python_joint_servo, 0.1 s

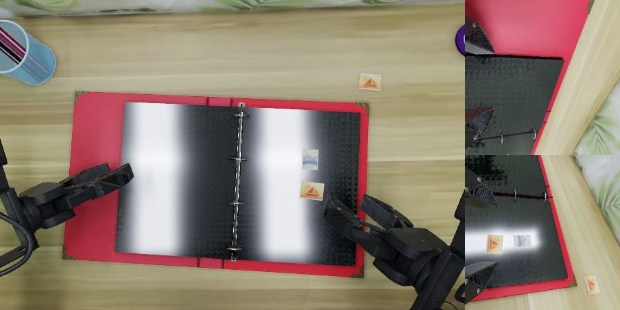R joints 40 -40 -12 -144 -100 45 -40, 269 -165 113, 47 42 -78, -5 -87 -50, 71. L joints 23 39 15 -116 85 65 6, 320 224 54, 41 -60 -69, -3 -77 64, 71. Camera 308 -8 720, 6 4 -100, 0 -100 -4
right.servo_j([0.699, -0.692, -0.212, -2.509, -1.739, 0.782, -0.705])
right.gripper.move(0.071)
left.servo_j([0.399, 0.681, 0.262, -2.019, 1.492, 1.135, 0.096])
left.gripper.move(0.071)

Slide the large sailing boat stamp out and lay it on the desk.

right.servo_j([0.718, -0.673, -0.182, -2.476, -1.646, 0.783, -0.649])
right.gripper.move(0.070)
left.servo_j([0.423, 0.669, 0.274, -2.084, 1.507, 1.142, 0.198])
left.gripper.move(0.070)
